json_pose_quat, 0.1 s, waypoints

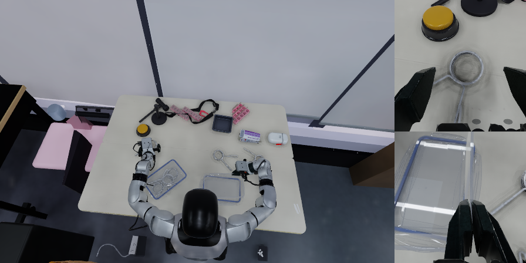R 290 -161 70, -10 73 -68, 99 15 1, 2. L 424 294 68, 81 12 -58, 15 -99 1, 80. Camera -98 10 1175, 49 3 -87, 6 -100 1
{"right": {"position": [0.290, -0.161, 0.070], "rotation": [0.301, -0.598, -0.695, -0.263], "gripper": 0.002}, "left": {"position": [0.424, 0.294, 0.068], "rotation": [0.033, -0.886, -0.070, -0.458], "gripper": 0.080}}

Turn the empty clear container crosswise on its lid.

{"right": {"position": [0.288, -0.162, 0.067], "rotation": [0.311, -0.601, -0.687, -0.266], "gripper": 0.030}, "left": {"rotation": [0.032, -0.886, -0.070, -0.458]}}
